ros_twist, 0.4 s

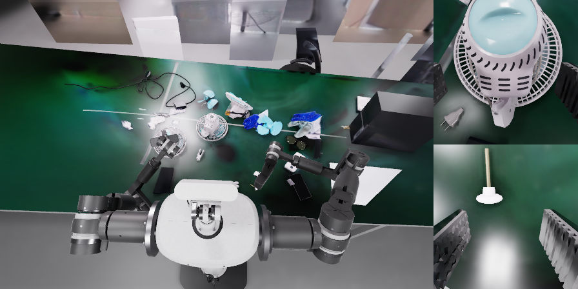R 354 -265 69, 0 1 -100, 82 -57 0, 51. L 568 292 156, 54 14 -83, 25 -97 0, 80. Camera -164 -32 1336, 52 2 -86, 4 -100 0

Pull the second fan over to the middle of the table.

right_twist: {linear: {x: 0.000, y: 0.000, z: 0.000}, angular: {x: 0.00, y: 0.00, z: 0.00}}
right_gripper: {position: 0.052}
left_twist: {linear: {x: 0.061, y: -0.282, z: 0.080}, angular: {x: 0.04, y: 0.12, z: -0.83}}
left_gripper: {position: 0.080}
